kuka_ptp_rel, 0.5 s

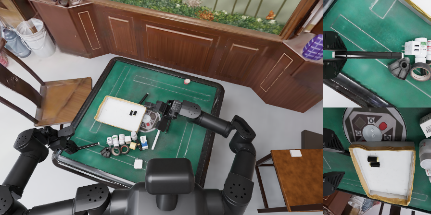R joints -70 -33 79 -95 34 -4 47, 556 83 146, 47 54 -70, 13 74 66, 39. L joints -71 103 -82 -104 18 13 -71, 312 505 95, 4 -20 -98, -97 -25 1, 15. Camera -42 26 1207, 49 -2 -87, -2 -100 1

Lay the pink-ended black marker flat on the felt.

R: PTP_REL {A1 0.21, A2 -0.15, A3 -0.11, A4 -0.16, A5 0.39, A6 -0.11, A7 -0.30}
R: GRIP(39.8)
L: PTP_REL {A1 -0.07, A2 -0.01, A3 0.08, A4 -0.08, A5 0.09, A6 0.16, A7 0.01}
L: GRIP(0.0)
